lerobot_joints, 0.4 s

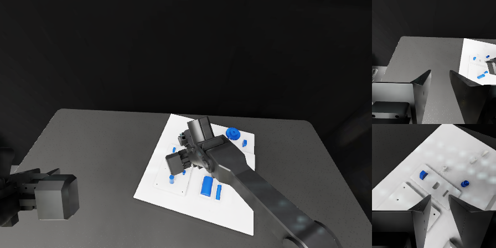R joints 23 128 102 -31 0 -1, 513 -33 60, 49 22 -84, 40 -91 0, 28. L joints 1 71 73 -44 0 1, 356 257 270, 76 2 -65, 1 -100 -1, 32. Camera 234 16 581, 62 -6 -78, -2 -100 6
{"right_j1.pos": 23.2, "right_j2.pos": 127.8, "right_j3.pos": 101.9, "right_j4.pos": -31.4, "right_j5.pos": -0.3, "right_j6.pos": -0.9, "right_grip.pos": 33, "left_j1.pos": 1.2, "left_j2.pos": 70.9, "left_j3.pos": 73.3, "left_j4.pos": -43.5, "left_j5.pos": -0.3, "left_j6.pos": 0.7, "left_grip.pos": 37}

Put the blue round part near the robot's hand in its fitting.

{"right_j1.pos": 13.8, "right_j2.pos": 129.0, "right_j3.pos": 92.4, "right_j4.pos": -6.9, "right_j5.pos": -0.2, "right_j6.pos": -0.5, "right_grip.pos": 33, "left_j1.pos": 1.2, "left_j2.pos": 70.9, "left_j3.pos": 73.3, "left_j4.pos": -43.5, "left_j5.pos": -0.3, "left_j6.pos": 0.7, "left_grip.pos": 37}
